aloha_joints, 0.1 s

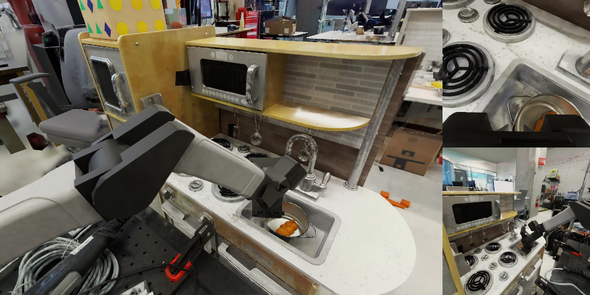R joints -17 170 127 -14 -30 -43, 589 -119 71, 59 34 -73, 55 -83 5, 24. Camera 202 -311 575, 62 57 -54, 66 -75 -4
[-0.299, 2.971, 2.212, -0.251, -0.524, -0.750, 0.32]

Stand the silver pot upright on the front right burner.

[-0.298, 3.006, 2.231, -0.239, -0.527, -0.729, 0.33]
